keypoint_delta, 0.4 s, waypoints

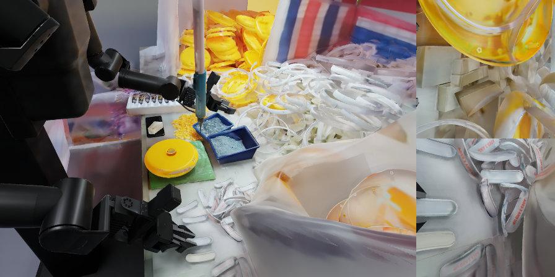R -55 590 356, 70 70 14, 19 0 -98, 19. L 102 566 1020, 85 44 28, 31 0 -95, 68. Camera 613, 0 59 81, 100 1 0

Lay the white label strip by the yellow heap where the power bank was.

R500502501502499488497499512 L508505503501499497498499505
